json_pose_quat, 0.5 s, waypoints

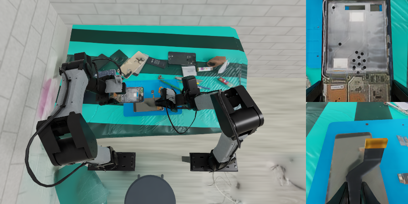R 273 22 25, -3 91 -41, 100 2 -3, 15. L 283 207 122, 4 -48 -87, -100 -4 -2, 73. Camera 29 49 824, 30 0 -95, 1 -100 1
{"right": {"position": [0.273, 0.022, 0.025], "rotation": [0.398, -0.592, -0.593, -0.372], "gripper": 0.015}, "left": {"position": [0.283, 0.207, 0.122], "rotation": [0.168, 0.698, -0.671, 0.186], "gripper": 0.073}}

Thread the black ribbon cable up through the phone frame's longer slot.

{"right": {"position": [0.271, 0.022, 0.039], "rotation": [0.412, -0.571, -0.592, -0.392], "gripper": 0.012}, "left": {"position": [0.281, 0.181, 0.118], "rotation": [0.172, 0.705, -0.663, 0.183], "gripper": 0.060}}
